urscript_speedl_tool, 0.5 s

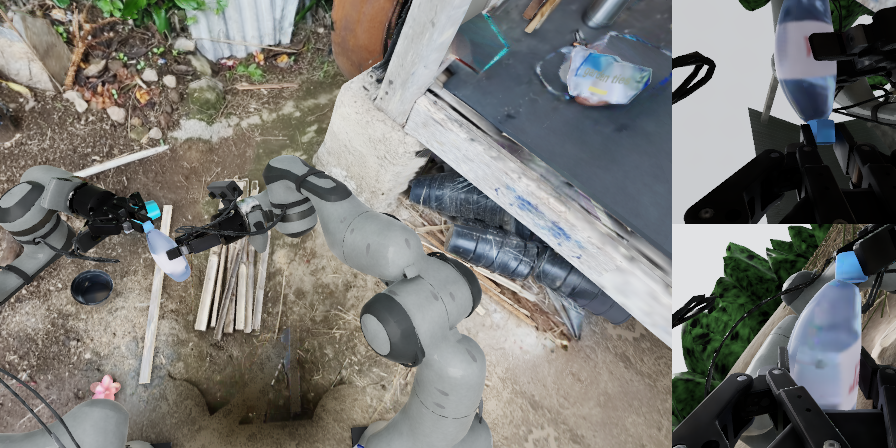R -220 864 379, -79 -16 -59, -47 77 43, 49. L -274 837 429, 85 -30 -44, 51 24 82, 20. Camera 1241, 13 87 48, 99 -15 0

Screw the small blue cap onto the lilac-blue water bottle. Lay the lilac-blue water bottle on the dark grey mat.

speedl(in_tool([0.001, 0.000, -0.002, 0.14, -0.01, 0.03]), a=5) # right
rq_move(232) # right
speedl(in_tool([0.000, -0.001, 0.000, 0.12, 0.01, 0.08]), a=5) # left
rq_move(254) # left
